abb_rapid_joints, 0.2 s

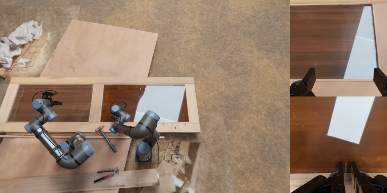R joints -34 -95 -132 -43 90 55, 335 -101 19, -1 0 -100, 0 -100 0, 14. L joints -45 -53 -112 -85 71 41, 367 419 392, 46 0 -89, -1 -100 0, 87. Camera -373 -358 1977, 45 -1 -89, 0 -100 1
T_ROB_R: MoveAbsJ [-34.3,-95.3,-132.0,-42.8,90.1,54.8], vmax, fine, tool0;
T_ROB_R: g_MoveTo 13.8;
T_ROB_L: MoveAbsJ [-45.2,-53.1,-111.8,-85.0,71.4,40.9], vmax, fine, tool0;
T_ROB_L: g_MoveTo 87.2;

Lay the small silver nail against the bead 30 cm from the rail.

T_ROB_R: MoveAbsJ [-34.5,-93.5,-130.7,-45.8,90.0,54.5], vmax, fine, tool0;
T_ROB_R: g_MoveTo 13.9;
